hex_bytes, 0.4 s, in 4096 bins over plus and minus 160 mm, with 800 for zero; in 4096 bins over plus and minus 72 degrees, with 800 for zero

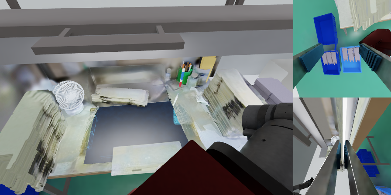R 56 631 199, -63 1 78, 1 100 -1, 5. L -558 321 18, -16 96 24, 98 17 -3, 74. Base. Head -39 45. Camera 659, 0 71 71, 100 0 0

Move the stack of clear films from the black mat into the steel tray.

88B4C8B3178884B848FFF8008008008008008000008008007FE800800
